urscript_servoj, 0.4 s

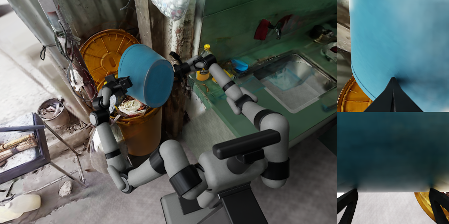R joints -44 7 -16 -71 23 45 -86, 589 66 215, -23 96 -16, 85 12 -51, 89. L joints -7 38 28 -115 8 -11 -70, 584 258 289, 64 -73 -24, -57 -25 -78, 0. Torso joints 709. Base. Camera -112 254 991, 53 -15 -83, -28 -96 -1
servoj([-0.7657, 0.1307, -0.2839, -1.2395, 0.3941, 0.7941, -1.5069]) # right
rq_move(3) # right
servoj([-0.1197, 0.6620, 0.4803, -2.0056, 0.1441, -0.1867, -1.2280]) # left
rq_move(255) # left
set_torso([0.709])
set_base([0.000, 0.000, 0.0000])

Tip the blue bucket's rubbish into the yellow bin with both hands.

servoj([-0.7461, 0.2184, -0.3322, -1.3708, 0.4978, 0.7334, -1.3832]) # right
rq_move(5) # right
servoj([-0.1151, 0.6586, 0.4560, -2.0455, 0.1496, -0.1625, -1.2339]) # left
set_base([0.000, 0.000, 0.0013])
